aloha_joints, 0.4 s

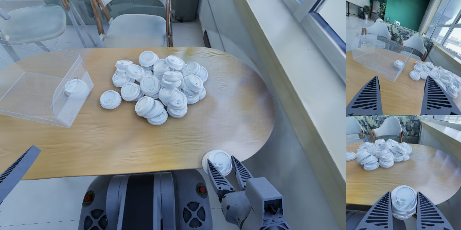R joints -140 -44 17 -155 50 -24 -32, 350 -251 62, 80 6 -60, 7 -100 -1, 66. L joints 141 -16 -8 -168 -17 32 -11, 358 250 186, 93 -2 -35, 10 -94 32, 119. Camera 254 -87 545, 48 -5 -88, -6 -100 3
[2.458, -0.287, -0.145, -2.941, -0.296, 0.555, -0.191, 0.99, -2.452, -0.769, 0.304, -2.700, 0.864, -0.416, -0.555, 0.55]

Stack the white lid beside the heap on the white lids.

[2.458, -0.287, -0.145, -2.941, -0.296, 0.555, -0.191, 0.99, -2.442, -0.773, 0.296, -2.705, 0.866, -0.425, -0.565, 0.46]
